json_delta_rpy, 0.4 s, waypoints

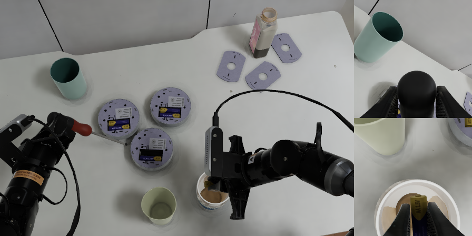R 191 -96 122, 11 51 -85, 97 -23 0, 12. L 344 198 212, 88 -28 -39, 4 -77 64, 29. Camera 7 18 941, 39 -7 -92, -19 -98 0

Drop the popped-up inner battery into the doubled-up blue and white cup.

{"right": {"position": {"x": 0.0, "y": 0.3, "z": -4.8}, "rotation": {"roll": 0.0, "pitch": 0.7, "yaw": 0.4}, "grip": 0.27}, "left": {"rotation": {"roll": 0.0, "pitch": 0.1, "yaw": 0.0}, "grip": 0.10}}
